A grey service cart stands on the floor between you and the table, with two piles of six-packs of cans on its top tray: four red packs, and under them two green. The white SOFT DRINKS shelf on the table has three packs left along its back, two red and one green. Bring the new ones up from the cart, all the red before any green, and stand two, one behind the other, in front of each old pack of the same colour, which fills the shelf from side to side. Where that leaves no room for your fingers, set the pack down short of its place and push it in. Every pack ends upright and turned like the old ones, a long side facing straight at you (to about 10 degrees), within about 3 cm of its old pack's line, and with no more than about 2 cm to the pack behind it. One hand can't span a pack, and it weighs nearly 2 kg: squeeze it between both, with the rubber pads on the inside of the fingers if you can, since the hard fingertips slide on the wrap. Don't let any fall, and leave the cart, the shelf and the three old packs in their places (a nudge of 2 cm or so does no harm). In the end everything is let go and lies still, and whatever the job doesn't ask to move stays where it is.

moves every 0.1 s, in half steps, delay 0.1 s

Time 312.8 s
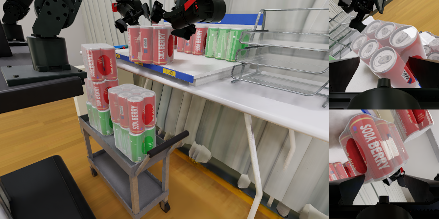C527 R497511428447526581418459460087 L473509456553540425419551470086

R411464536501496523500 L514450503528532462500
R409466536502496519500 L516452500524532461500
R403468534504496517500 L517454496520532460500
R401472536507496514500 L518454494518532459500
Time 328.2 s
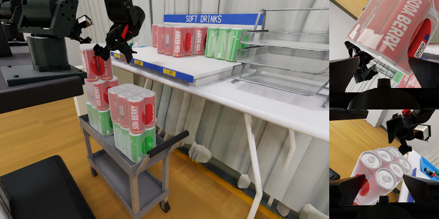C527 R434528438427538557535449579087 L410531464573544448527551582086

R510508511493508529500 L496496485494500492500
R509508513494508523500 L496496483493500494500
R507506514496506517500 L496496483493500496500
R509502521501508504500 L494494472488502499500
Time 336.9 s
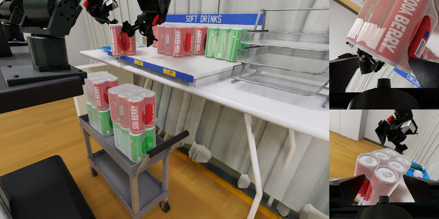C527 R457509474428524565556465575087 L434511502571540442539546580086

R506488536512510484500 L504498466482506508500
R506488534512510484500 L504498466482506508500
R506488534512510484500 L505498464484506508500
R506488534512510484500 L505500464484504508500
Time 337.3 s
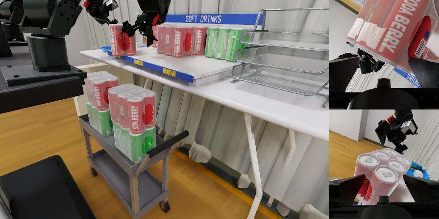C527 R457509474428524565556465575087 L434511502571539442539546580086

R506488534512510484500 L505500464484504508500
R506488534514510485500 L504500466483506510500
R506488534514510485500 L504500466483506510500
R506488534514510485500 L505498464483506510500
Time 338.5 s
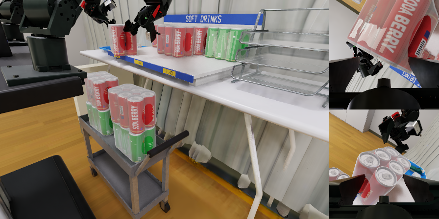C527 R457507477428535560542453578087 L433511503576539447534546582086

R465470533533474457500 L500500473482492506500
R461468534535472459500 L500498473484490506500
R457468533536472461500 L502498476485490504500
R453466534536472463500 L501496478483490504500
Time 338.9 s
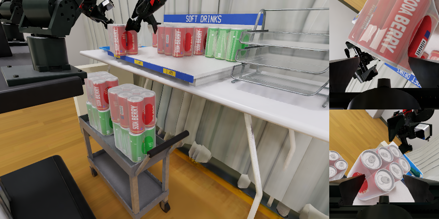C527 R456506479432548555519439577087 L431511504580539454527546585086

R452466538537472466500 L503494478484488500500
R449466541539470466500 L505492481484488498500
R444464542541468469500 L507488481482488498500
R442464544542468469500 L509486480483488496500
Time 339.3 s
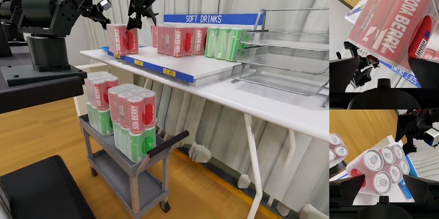C527 R455505481438560551494431573087 L430511504583539461519546587086

R438464543544468472500 L509486480483486494500
R436464544546466472500 L511484480481488493500
R431464545548466473500 L512480478482490491500
R429464547550466473500 L512480476482490489500
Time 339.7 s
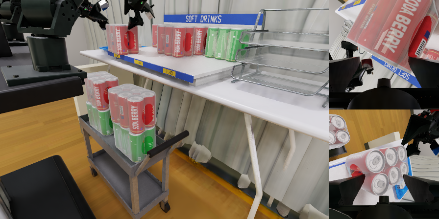C527 R453504483446567551470428563087 L429510505587539469510546588086

R451478540535476482500 L505488487487492495500
R472490530523486489500 L501498496492496500500
R484506515509492496500 L499504498496498501500
R497520503501498496500 L495508503497498503500
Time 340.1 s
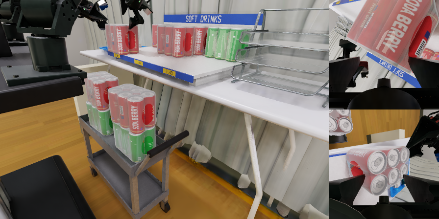C527 R452505485452570553457429556087 L428510506588539474505548588086

R502522499499498494500 L489508510499498506500
R508520492 L488508514
R498506481497496497500 L473504502504490507500
R484496471492494498500 L461502484508484508500
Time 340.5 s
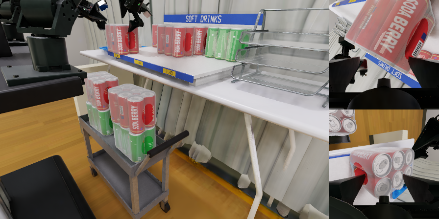C527 R452508483453572550455431557086 L426511506587542475502548587086

R469492458489494502500 L456512477514476512500
R456496444487492503500 L454526477519470513500
R453508439489494503500 L467538482523468514500
R455514438493494504500 L482540491526470512500
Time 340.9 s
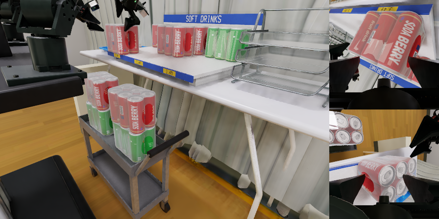C527 R447507474451575543454435561086 L417515500586550492485540590086

R472510462 L494526501519478507500
R484518465499500504500 L501512496515480506500
R487530454497500503500 L506506485517478506500
R484534447 L507506481517476508500
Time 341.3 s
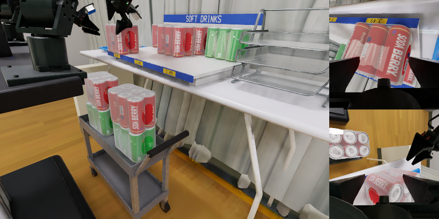C527 R441510465449576539453437562086 L415520497583555508472529591086

R489540454497500503500 L508506485515476506500
R489546460498502501500 L509506488516476504500
R491554461 L512504486514476503500
R495534476500502500500 L509498496510482500500
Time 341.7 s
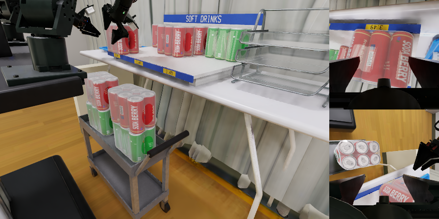C527 R438520452448578535455440566086 L417523490577559524458518589086

R498536483500502498500 L511500498511482498500
R497548477499502498500 L514506493513482499500
R495564468497502497500 L517506490515480499500
R496544481 L510498500511484498500
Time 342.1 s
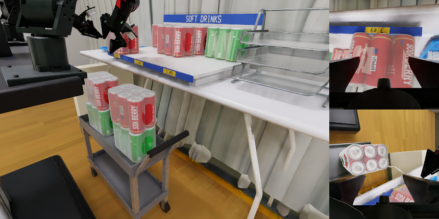C527 R438529446449579534455441567086 L419525487572560535450511586086

R496548483499502498500 L510500502511484497500
R495558478499504498500 L515506496513484497500
R493572471497504497500 L518508492513482497500
R492570473497504497500 L517504498514480493500
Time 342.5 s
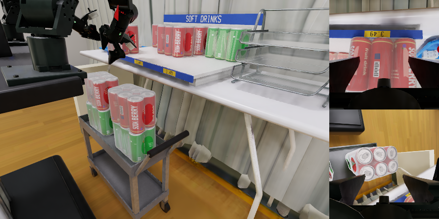C527 R437540441450580533455444569086 L421528485568559544443505582086

R493566478 L513504497514480493500
R495542488 L518496509510486492500
R498518500 L523488524506490491500
R499502504 L526488529504494493500
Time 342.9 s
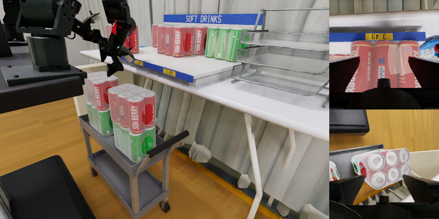C527 R436550437452581533456445571086 L424530484565556552437500578086

L526490527503496495500
R499504498 L526488527503496495500
L526484527504496493500
L536478538506496491500
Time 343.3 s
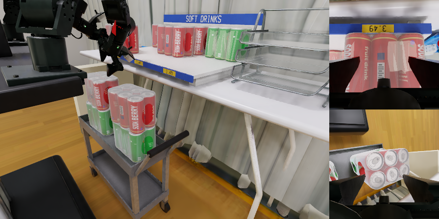C527 R436550437452581533456444570086 L430529488566553554437500577086

L546474546507496489500
L562468560507496487500
L570466566510496486500
L555468553509496488500
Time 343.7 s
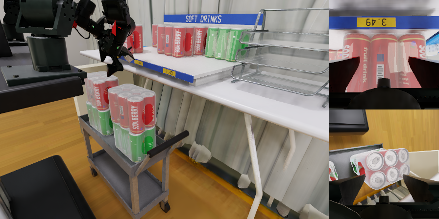C527 R436550437452581533456445570086 L436530494565554553437500577086

L554470550507496489500
L559474555506498491500
L552472550507498489500
L552472550509498490500
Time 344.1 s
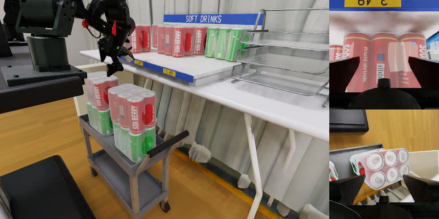C527 R436550437452581533456445570086 L446529503565554554436501577086

L559478555506498491500
L552474550507498489500
L546472546507498489500
L547478544506498491500
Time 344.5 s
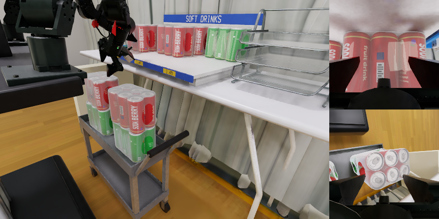C527 R436550437452581533456445570086 L455529510565553554436501577086

L547476544507496489500
L533476533507496489500
L528476529506498491500
L528478529506498491500
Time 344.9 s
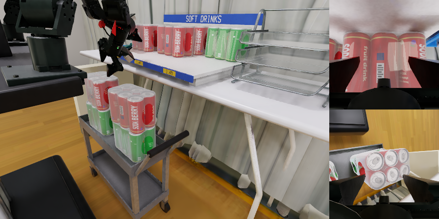C527 R436550437452581533456445570086 L460530515565553554436501577086

L528478529506498491500
L524476527507498489500
L519476523506498491500
L519476523506496491500
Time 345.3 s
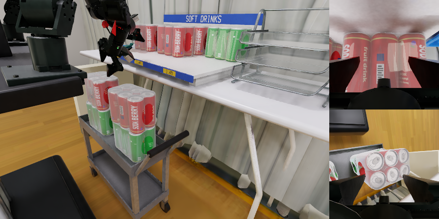C527 R436550437452581533456445570086 L463530517565554553436501577086

L521476524507496489500
L522476526507496489500
L521476524507498489500
L516476520507498489500
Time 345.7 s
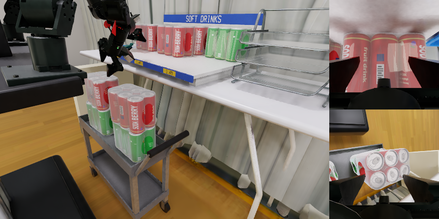C527 R436550437452581533456445570086 L465530519565554553436501577086

L512476517507498489500
L511476515506496491500
L511476515506496491500
L511476515507496489500
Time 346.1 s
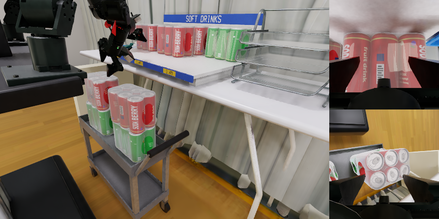C527 R436550437452581533456445570086 L466530519565554553436501577086

L509478514507496489500
L511476515507498489500
L511476515509498490500
R499494496 L494478501502502490500
R500488492498500501500 L479480487496506491500
R502482490 L461486468489512493500
R502478490 L451496455484516496500
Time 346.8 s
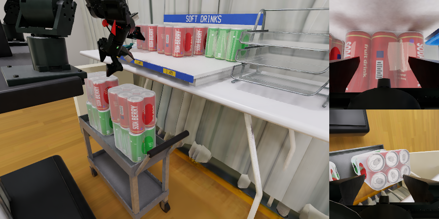C527 R435549436452581532456445571086 L463528517568553550439504579086

R502482490 L453500456484516498500
R502486492 L453500456484516498500
R501490494 L450502451484518498500
R499490496 L447502448482518498500
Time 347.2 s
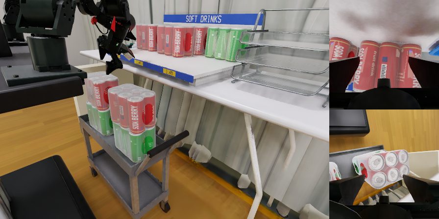C527 R436547434452581532456446571086 L453529508572559536447514584086

R499492498 L465500465488512497500
R500492498 L466502463488512497500
R500494498 L455504456486514499500
R500494498 L446506450484518498500
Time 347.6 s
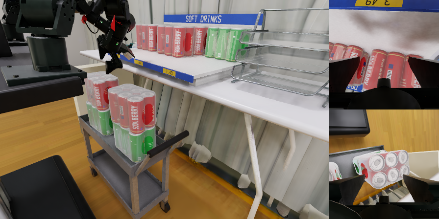C527 R436546434452581532456446572086 L444530500575562523455523586086

R498494500 L465502465488514497500
R498494500 L468506461488514497500
R498496500 L460510453486514499500
L449514446484516498500
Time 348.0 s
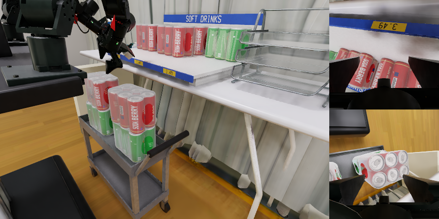C527 R436546434452581532456445571086 L436532492577563510462531587086

L466508463490512498500
L468514463490514498500
R502500500 L463522458488516497500
R501502502498502500500 L455530450484516498500
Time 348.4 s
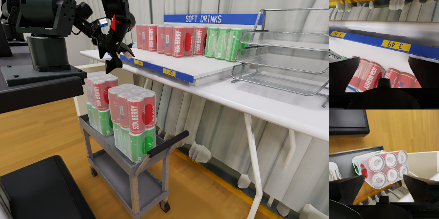C527 R436546434451581532456445571086 L428535484577564498469539587086

L468520461488512497500
R500506502 L470522462489512495500
R500510502 L465532459489514495500
R499512504 L460538453486516497500
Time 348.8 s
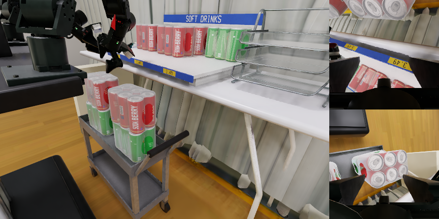C527 R436546434451581533456445571086 L420541476577563486476548584086

R499510504 L472524464491512496500
R499512506 L477518470493510496500
R500514508 L478518470493510496500
R501514506500502498500 L480518472493508496500
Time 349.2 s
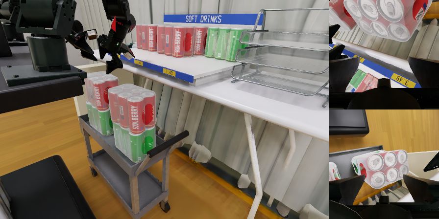C527 R436547435451581532456445571086 L415546469576561476482554582086

R501512506 L483514477495506497500
R501512506 L488510483495506497500
R499512504 L490508483495506497500
R499510504499504498500 L492506484497504497500
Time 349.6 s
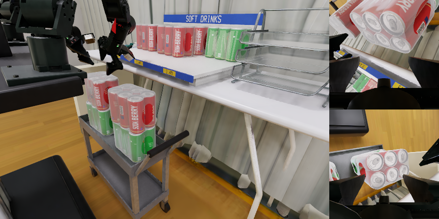C527 R436548436451581533456445571086 L411550466575560471485557581086

R501508502 L491504486497502497500
R501510502 L491504487497502497500
R501510502 L491504486497502497500
R501510502 L497502489
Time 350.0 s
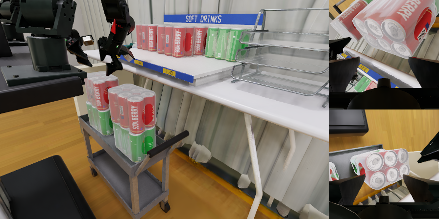C527 R435549436452581533457445571086 L410551464574559469487559580086

R501506502 L499500494
R501506502 L501498496
R502506500 L501496496
R502506500 L501496496
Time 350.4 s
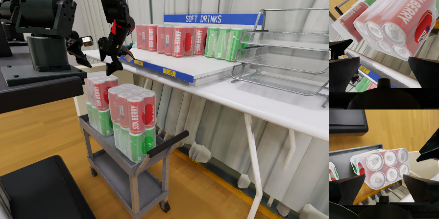C527 R435549437452581533457445572086 L409552463574559468487559580086

R500504500 L501496496
hold
hold
hold
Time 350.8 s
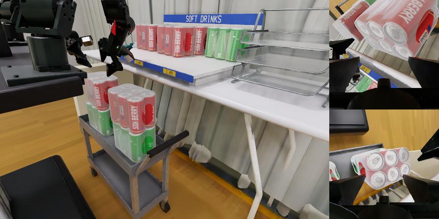C527 R436550437453582533457446572086 L409552463575558468488559580086

hold
R500516500 L500514500499502498500
R500532502 L502530500
R499546504499498498500 L501546502502500499500
R501552506 L505552505
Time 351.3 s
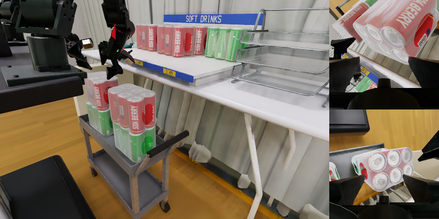C527 R435554437453582532457446573086 L409555463575557467489560579086

R501542506500498500500 L505542503
R499528504 L504530501
R496510509 L505516495
R491502510501498504500 L509506490500500498500
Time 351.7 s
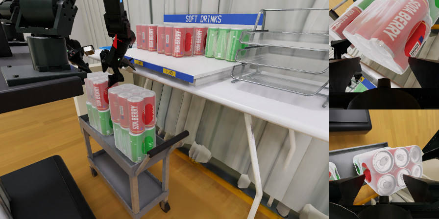C527 R436562438453583532456447573086 L410563463576557468489559580086

R491498512501498506500 L509500488
R488498507498500508500 L509500488
R483488512503498511500 L508494483493500496500
R479478520509496514500 L508486477487502493500
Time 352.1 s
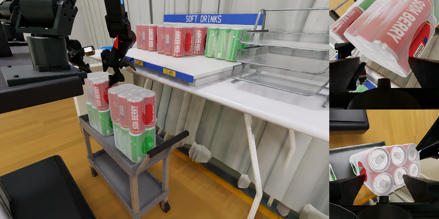C527 R435561441451581533458445572086 L411563461576556468490558581086

R475470527514492518500 L510478467482504488500
R467458535519490523500 L510470457477506484500
R455452541521494532500 L508474475483510486500
R444444544521498540500 L504480491487514487500
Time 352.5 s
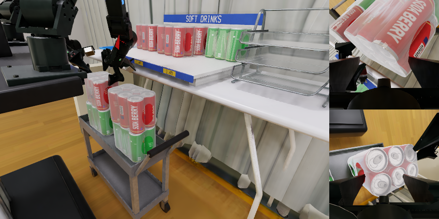C527 R435561441448579533460444573087 L411563461577555468491560580086

R443444550520508546500 L499484498486524488500
R442446554519516550500 L493488504488530491500
R454452553518520545500 L487490493485530494500
R469460552516522537500 L482490479482530498500
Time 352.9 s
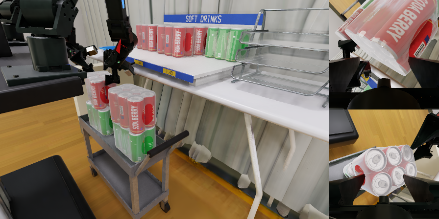C527 R432561443442572538480442579087 L411563466574552456504561579086

R487470538515518539500 L482496473489522493500
R502476527517512541500 L482500471495514488500
R507482520515510541500 L484502473498508483500
R507488514511512538500 L485504478500508484500
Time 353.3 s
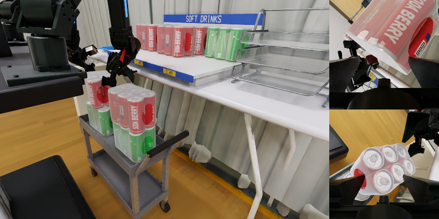C527 R431561443433559546505442582087 L409563468574546450518557580086

R513494513507516539500 L486506482502508482500
R512496509506516536500 L487508485504508483500
R510494511506512526500 L489506479501508488500
R507490514508510516500 L490504475497508495500
